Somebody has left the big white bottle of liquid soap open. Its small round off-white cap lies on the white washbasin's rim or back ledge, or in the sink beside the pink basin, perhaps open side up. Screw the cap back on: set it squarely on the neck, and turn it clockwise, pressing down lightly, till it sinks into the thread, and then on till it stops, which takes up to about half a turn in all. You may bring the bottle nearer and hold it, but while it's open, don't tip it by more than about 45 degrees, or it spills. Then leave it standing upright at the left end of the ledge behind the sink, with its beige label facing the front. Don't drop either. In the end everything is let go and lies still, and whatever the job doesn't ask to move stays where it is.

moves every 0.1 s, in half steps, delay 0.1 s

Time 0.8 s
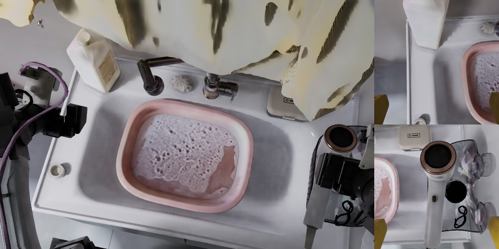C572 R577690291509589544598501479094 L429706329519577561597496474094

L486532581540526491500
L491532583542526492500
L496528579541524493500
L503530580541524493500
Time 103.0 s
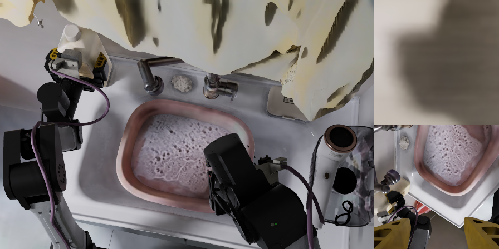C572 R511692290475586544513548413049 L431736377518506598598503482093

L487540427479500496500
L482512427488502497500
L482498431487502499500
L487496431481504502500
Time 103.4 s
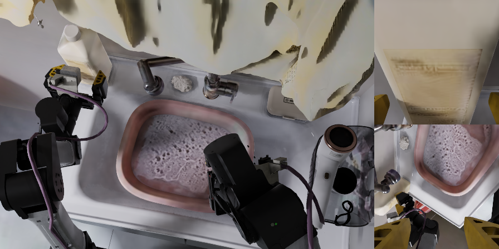C572 R511692290475586544513548413049 L429741366516514598599500484093

L495502454483506501500
L498512457472506502500
L498530457463504501500
L497536451456504500500
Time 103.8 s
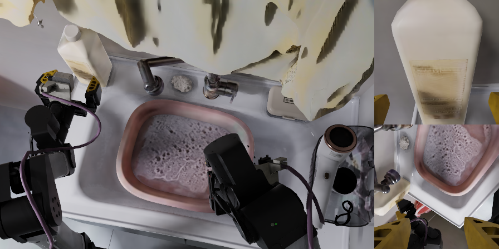C572 R511692290475586544513548413049 L428734359516515598599503483093

L500536461464504499500
L501546462463504497500
L501552464463504497500
L500544465465504496500
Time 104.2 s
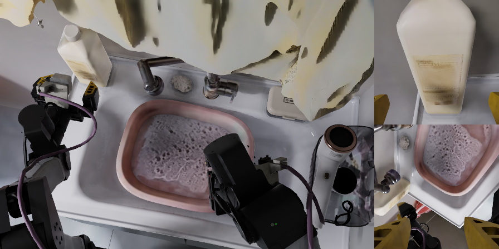C572 R511692290475586544513548413049 L427733355515525596599504483093

L500532465470504496500
L501528469472504497500
L501526469472504497500
L501522473474504496500
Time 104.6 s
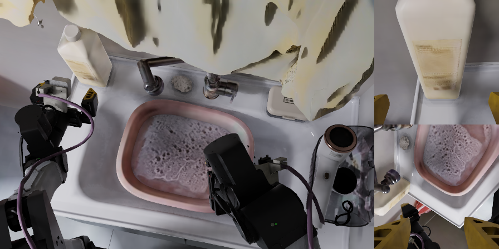C572 R511692290475586544513548413049 L426734351515533593598503483093

L500520480479504496500
L501518487482502495500
L502516490487504495500
L501512493489502496500
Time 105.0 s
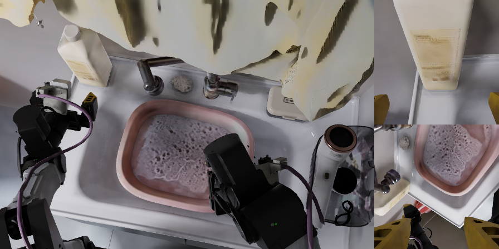C572 R511692290475586544513548413049 L426736349515538591598503483093

L502508495491502495500
L500508496491502495500
L500506496492502497500
L500506496494502496500
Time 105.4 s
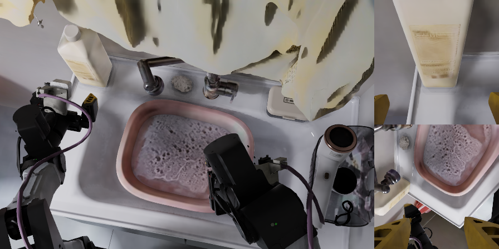C572 R511692290475586544513548413049 L426736348516540590598501482093

L503506497
L504504498
hold
hold
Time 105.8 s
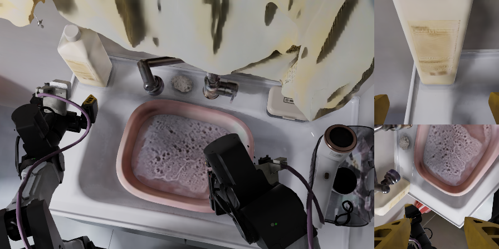C572 R511692290475586544513548413049 L426737348517542589598500482093

hold
hold
hold
hold
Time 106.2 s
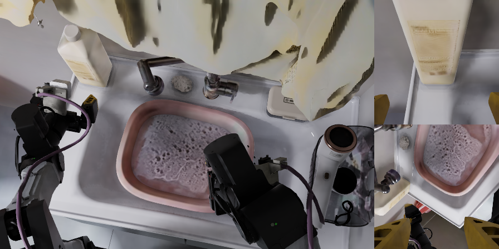C572 R511692290475586544513548413049 L426737348517542589598499482093

hold
hold
hold
hold
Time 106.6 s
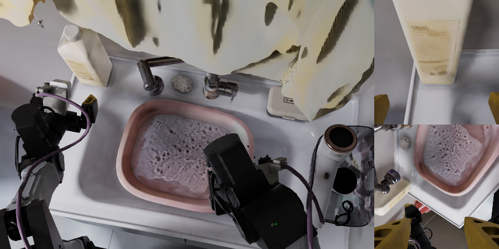C572 R511692290475586544513548413049 L426737348517542589598500482093

hold
hold
hold
hold
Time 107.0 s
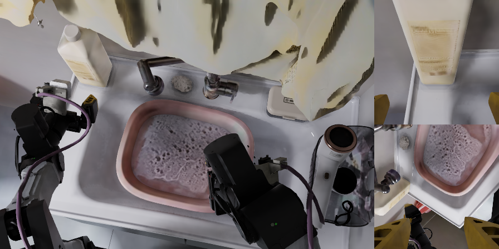C572 R511692290475586544513548413049 L426737348517542589598500482093

done
